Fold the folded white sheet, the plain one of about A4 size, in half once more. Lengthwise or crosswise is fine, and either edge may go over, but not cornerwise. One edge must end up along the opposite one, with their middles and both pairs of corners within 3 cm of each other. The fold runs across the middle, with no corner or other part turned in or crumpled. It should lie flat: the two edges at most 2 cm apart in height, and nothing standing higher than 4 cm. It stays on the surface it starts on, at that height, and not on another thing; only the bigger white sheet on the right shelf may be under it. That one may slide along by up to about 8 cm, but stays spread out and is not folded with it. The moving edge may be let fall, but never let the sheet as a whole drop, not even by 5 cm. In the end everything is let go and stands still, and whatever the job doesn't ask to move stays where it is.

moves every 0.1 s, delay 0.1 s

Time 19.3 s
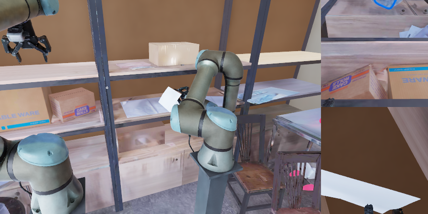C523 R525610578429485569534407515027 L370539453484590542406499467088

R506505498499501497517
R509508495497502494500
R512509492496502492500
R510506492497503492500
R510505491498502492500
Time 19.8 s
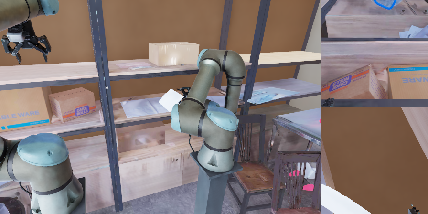C523 R528613576430493571528406518050 L370539453484590542406499467088

R510505490497503492500
R511505489497503492500
R510504489497503493500
R509503489497502493500
R509503488497502492500
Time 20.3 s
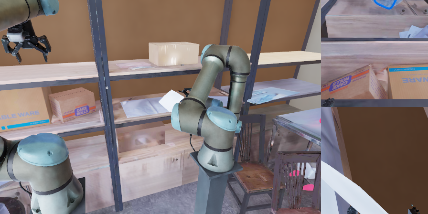C523 R533616572433504574518404522050 L370539453484590542406499467088

R509502487497502491500
R509502488498503492500
R509501488497503493508
R509501488497503493508
R509500486497503492508
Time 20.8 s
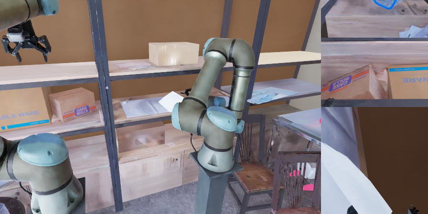C523 R536617566437516576507404526054 L370539453484590542406499467088

R508501488497503492500
R508500487497503492506
R508499487497502492506
R509498485497502492506
R508498487497502492500
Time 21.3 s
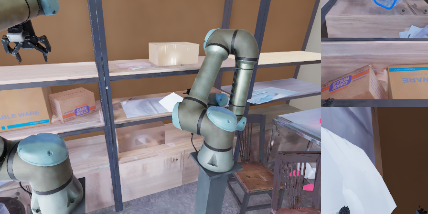C523 R540618560443527577497405531064 L370539453484590542406499467088

R507498487497503492506
R507497487497503492506
R507496486497503492506
R507496487497503493500
R506495488497503493508
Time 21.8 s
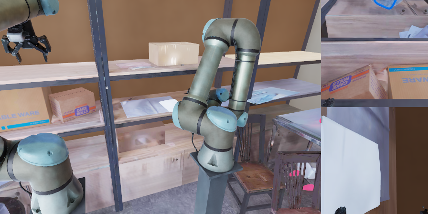C523 R543617554450538578486408536070 L370539453484590542406499467088

R505495490498502494508
R504494491498502494507
R504496492498502495500
R503495492498502495500
R503496493499501496500
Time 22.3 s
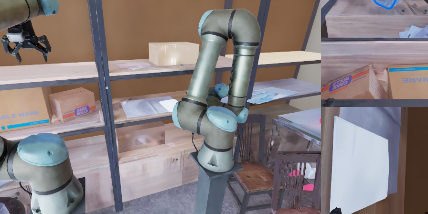C523 R545615549456545578479411540078 L370539453484590542406499467088

R502496495499501497500
R503494493498502496509
R503491491497502493509
R503488488497503491508
R503489490497502492500
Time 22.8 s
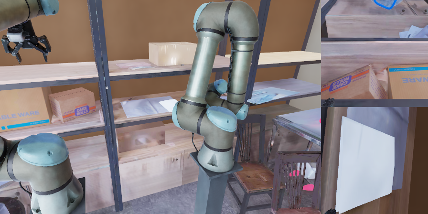C523 R546613545462551577474414544087 L370539453484590542406499467088

R502493494498502496500
R501497498
hold
hold
hold
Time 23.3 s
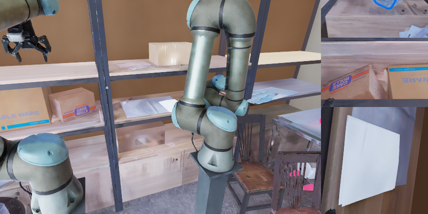C523 R547611543466555576470417546087 L370539453484590542406499467088

hold
hold
hold
hold
hold
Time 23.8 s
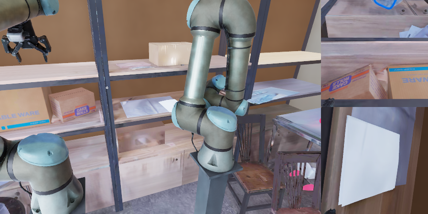C523 R547611543466555576470417546087 L370539453484590542406499467088

hold
hold
hold
hold
hold
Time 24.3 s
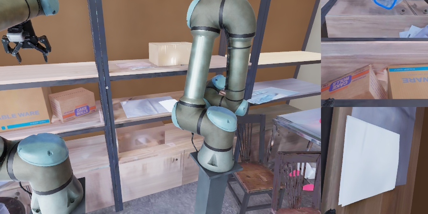C523 R547611543466555576470417546087 L370539453484590542406499467088

done
